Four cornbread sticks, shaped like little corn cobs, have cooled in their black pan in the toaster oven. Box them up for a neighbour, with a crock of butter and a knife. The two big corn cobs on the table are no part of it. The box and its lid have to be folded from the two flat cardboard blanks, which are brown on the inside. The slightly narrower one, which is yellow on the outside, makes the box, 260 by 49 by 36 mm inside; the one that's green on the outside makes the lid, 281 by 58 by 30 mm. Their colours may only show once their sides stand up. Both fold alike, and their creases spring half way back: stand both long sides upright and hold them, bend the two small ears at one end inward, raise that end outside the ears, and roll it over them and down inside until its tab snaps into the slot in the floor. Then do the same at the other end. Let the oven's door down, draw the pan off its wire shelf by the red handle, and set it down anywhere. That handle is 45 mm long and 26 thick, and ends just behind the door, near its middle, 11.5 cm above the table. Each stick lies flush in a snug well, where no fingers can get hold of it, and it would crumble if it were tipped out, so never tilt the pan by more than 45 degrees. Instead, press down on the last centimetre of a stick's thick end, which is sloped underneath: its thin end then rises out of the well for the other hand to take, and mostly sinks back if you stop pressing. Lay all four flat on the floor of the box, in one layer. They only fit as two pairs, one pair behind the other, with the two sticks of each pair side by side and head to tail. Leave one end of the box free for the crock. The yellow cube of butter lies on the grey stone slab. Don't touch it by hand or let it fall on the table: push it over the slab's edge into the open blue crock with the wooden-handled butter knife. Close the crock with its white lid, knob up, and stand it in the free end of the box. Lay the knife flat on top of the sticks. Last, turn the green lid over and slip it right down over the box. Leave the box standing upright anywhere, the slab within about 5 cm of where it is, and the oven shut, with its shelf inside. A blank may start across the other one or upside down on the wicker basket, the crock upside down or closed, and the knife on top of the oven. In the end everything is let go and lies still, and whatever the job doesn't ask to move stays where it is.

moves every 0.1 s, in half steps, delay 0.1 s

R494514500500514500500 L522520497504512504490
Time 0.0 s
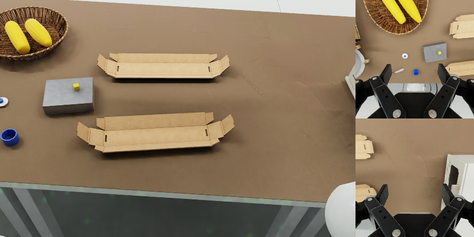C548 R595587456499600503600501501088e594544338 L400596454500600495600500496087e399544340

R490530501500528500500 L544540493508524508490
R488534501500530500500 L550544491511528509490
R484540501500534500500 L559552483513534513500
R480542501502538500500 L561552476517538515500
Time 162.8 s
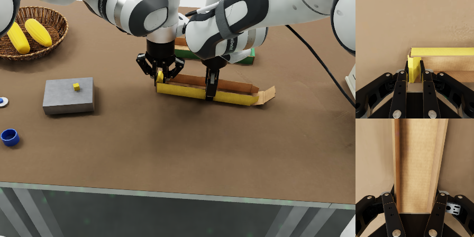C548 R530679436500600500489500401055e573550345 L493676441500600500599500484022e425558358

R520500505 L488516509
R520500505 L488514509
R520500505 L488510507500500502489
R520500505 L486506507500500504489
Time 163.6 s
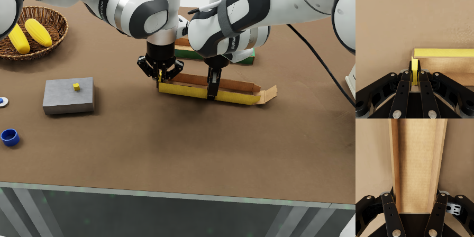C548 R531679437499600499487499401056e573550346 L493678441500600501599500485009e425559359

R508500500 L484502505498500506490
R508500500 L484502505498500506490
R508500500 L484502505498500506490
R508500500 L484502505498500506490
R508500500 L484502505498500506490
R506500500 L484502507498500506490
R506500498 L482502507498502506490
R506500498 L482502505498502506490
R504500498 L482502505498502506490
R504500498 L482502505498502506490
R504500498 L482502505498500506490
R504500498 L482502505498500506490
R504500498 L482502505498500506490
R504500498 L482502505498500506490
R504500498 L482502505498500506490
R504500498 L482502505
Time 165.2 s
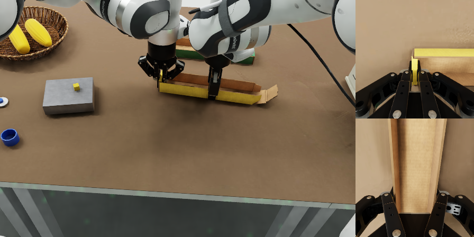C548 R531679437499600499487499401056e573550346 L493678441499600501599501485009e426559359

R504500498 L482502505
R504500498 L482502505
R504500498 L482502505
R504500498 L484502505
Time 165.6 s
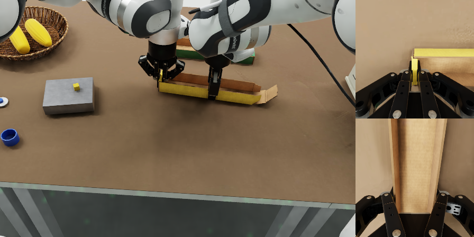C548 R531679437499600499487499401056e573550346 L493677441498600501599502485009e426559359

R504500498 L484502505
R504498498500498498514 L488502503
R504496498500500498514 L494502498500500500490
R504466498500500498512 L498500498
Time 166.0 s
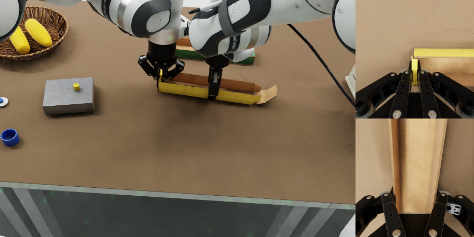C548 R532679437499600499487499401062e573550345 L492678442497600500599503485009e426559359

R492432502 L512498493502500494490
R482414503 L519498489502502494490
R504412504504498502500 L519498489502502494490
R530422504506496502500 L519496489502502494490
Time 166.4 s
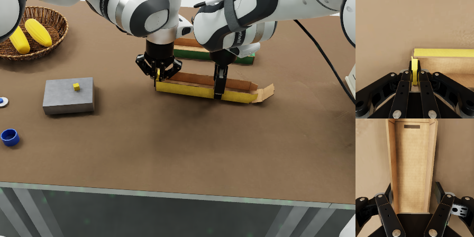C548 R535675436501600497487497401069e575548343 L491678442496600500599504485009e426559359

R534442504506496502500 L519496489502502494490
R550464501506496502500 L519496489502502494490
R558480495504496502500 L519494489502502494490
R554488495504496502500 L519494489502502494490
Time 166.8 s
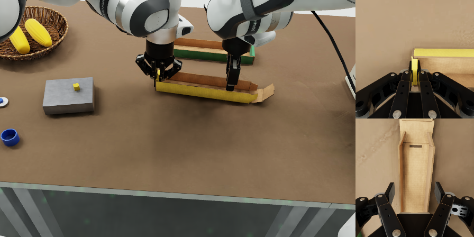C548 R544668436501600497488497401069e580546339 L491678442496600501599504485009e426559359

R554490495506496502500 L513494487502500494490
R548488499508496502500 L509496485502498494490
R538486502508496502500 L505496486502498494490
R528486504510496503500 L503496484502496494490
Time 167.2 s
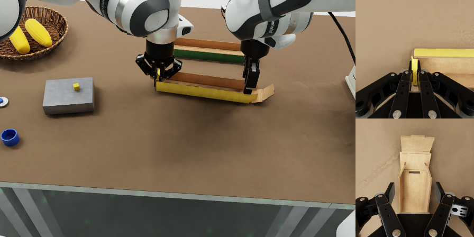C548 R556669434501600496489496401069e583544337 L491678442496600501599504485009e426559359

R514486507510496503500 L501496484502496494490
R499486510510496503500 L493496482502494494490
R487484513510496501500 L487496481502492494490
R479484515510498501500 L485496483502492494490
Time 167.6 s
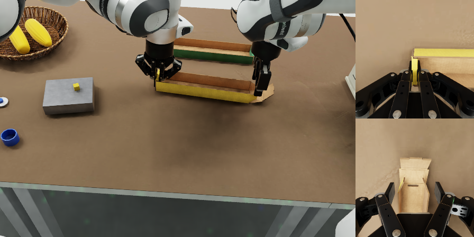C548 R562669433501600496490496401069e585544336 L490678442496600501599504486009e426559359

R477484517510498501500 L483496483502492494490
R477484517510498501500 L483496483502492494490
R477484517510498501500 L483496481502490494490
R475484517510498501500 L489496483502492492490
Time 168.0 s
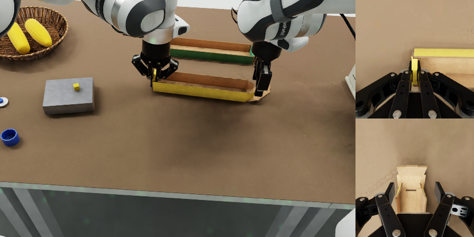C548 R562669433501600496490496401069e585544335 L488677442496600501599504489009e425558358

R475484517510498501500 L495496482502494492490
R475484517510498503500 L499502484502496492490
R475484517510498503500 L501506484502496492490
R475484515510498503500 L503506486502496492490
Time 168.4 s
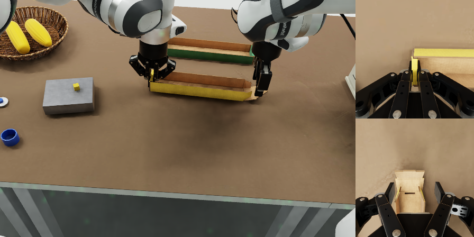C548 R562669433501600496491496401069e585544335 L486677441496600501599505490009e424557357

R475484515510498501500 L503504486500496492490
R475484515510500501500 L503502486500496494490
R475482515510500501500 L503502486500496494490
R475482515510500503500 L503502486500496494490
R475482515510500503500 L503502486500496494490
R475484515510500501500 L503502486500496494490
R475484517508500502500 L503502486500496494490
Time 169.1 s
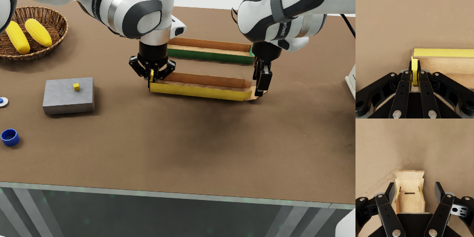C548 R562669433501600496491496400069e585543335 L486678441496600501599504491009e424557357

R475484517508500502500 L503502488500498494490
R475484517508500502500 L505502488
R475484517508500502500 L505502490
R475484517508500502500 L506502492
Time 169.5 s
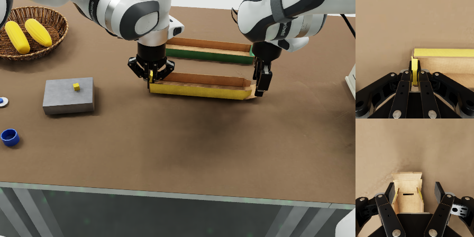C548 R562669433501600496491496400069e585543335 L486678440498600501600502493009e423556356

R477486515508500502500 L506502494
R479488511506500502500 L506502496
R486492507 L506502496
R492496504 L506502496
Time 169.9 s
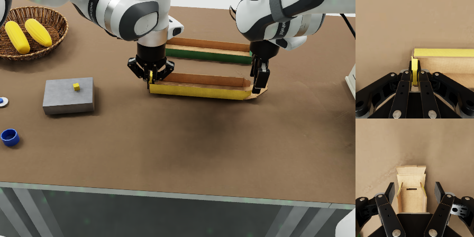C548 R560668434500600499492499400069e585543334 L486678440498600501600502493009e423556356

R494498504 L506502496
R494500504 L506502498
R494500504 L506502498
R494500502 L506502498
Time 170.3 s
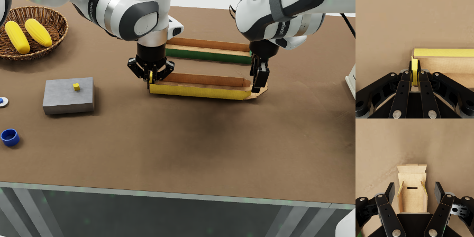C548 R560667435500600500492500400069e585543334 L486678440498600501600502493009e423556356

R496500502 L506502498
R496500502 L506502498
R496500502 L506502498
R496500502 L506502498
R496500502 L504502500
hold
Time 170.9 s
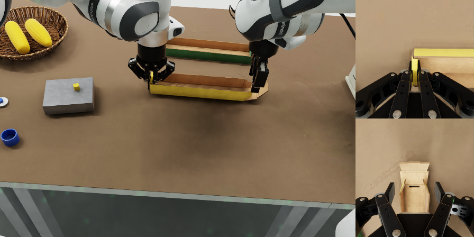C548 R559667435500600500491500400069e585543334 L486678439499600501600502492009e423556356

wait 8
R502518496 L500504500
R501534490 L500506496
R501548490 L500506496
R499558490 L500506496
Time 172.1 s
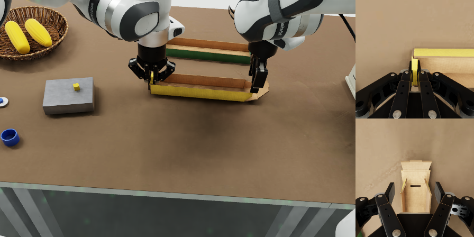C548 R559668435500600500491500400069e585543335 L487678439499600501600501492009e423556356

R500544492500502500481 L500506496
R498526494500502502481 L500506496
R498508496500502502463 L500506496
R498500496500502502478 L500506496
